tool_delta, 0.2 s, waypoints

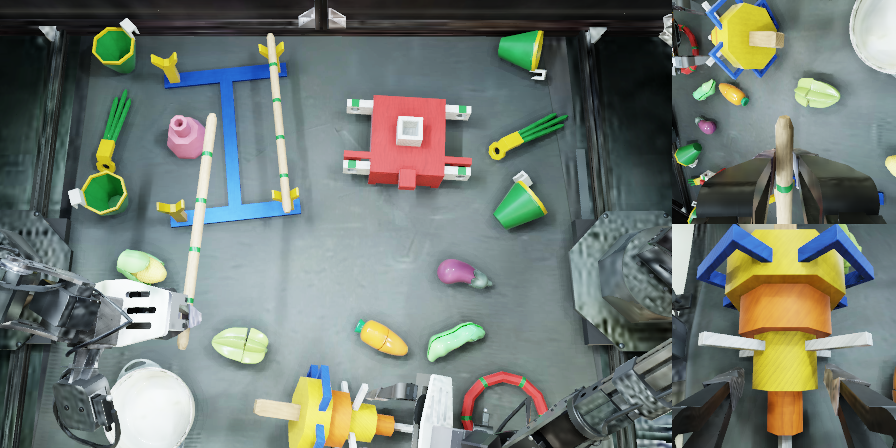R 46 859 -48, -71 69 10, 15 0 99, 61. L -167 703 76, 48 88 -3, -88 48 5, 9. Camera 908, 0 97 26, 100 0 0

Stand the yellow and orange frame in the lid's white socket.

R500500505500500502501 L500500500500500500491
